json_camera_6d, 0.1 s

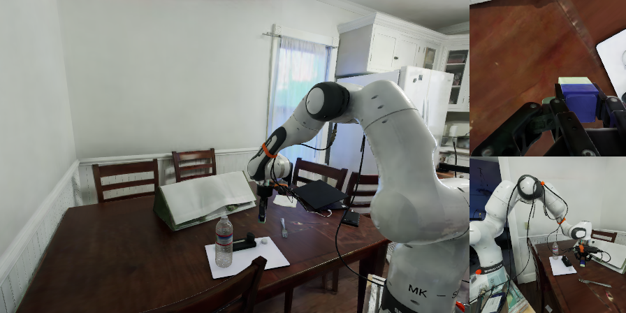R 133 290 1084, -3 98 20, -23 19 -95, 32. Camera 589, 2 -98 -21
{"arm": {"position": [0.133, 0.290, 1.084], "rotation": [0.972, 0.077, -0.224, -0.235, 0.190, -0.953], "gripper": 0.032}}

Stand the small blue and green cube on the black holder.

{"arm": {"position": [0.111, 0.281, 1.037], "rotation": [0.997, 0.036, -0.068, -0.074, 0.209, -0.975], "gripper": 0.000}}
